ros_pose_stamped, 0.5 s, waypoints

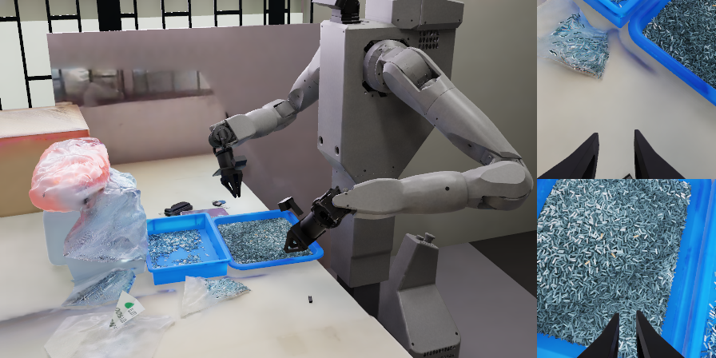R 417 -117 144, -11 59 -80, 98 20 1, 13. L 401 328 153, 38 -53 -76, -80 -61 2, 26. Camera 958 1703 890, -32 -88 -34, -94 34 0
right_pose: {position: {x: 0.4170, y: -0.1175, z: 0.1440}, orientation: {x: -0.600, y: -0.735, z: -0.204, w: 0.241}}
right_gripper: {position: 0.0129}
left_pose: {position: {x: 0.4012, y: 0.3280, z: 0.1525}, orientation: {x: 0.841, y: -0.412, z: 0.308, w: 0.165}}
left_gripper: {position: 0.0265}

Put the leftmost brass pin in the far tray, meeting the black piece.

right_pose: {position: {x: 0.4147, y: -0.0693, z: 0.1395}, orientation: {x: -0.374, y: -0.898, z: -0.099, w: 0.207}}
right_gripper: {position: 0.0140}
left_pose: {position: {x: 0.3855, y: 0.3554, z: 0.1343}, orientation: {x: 0.789, y: -0.556, z: 0.209, w: 0.157}}
left_gripper: {position: 0.0263}
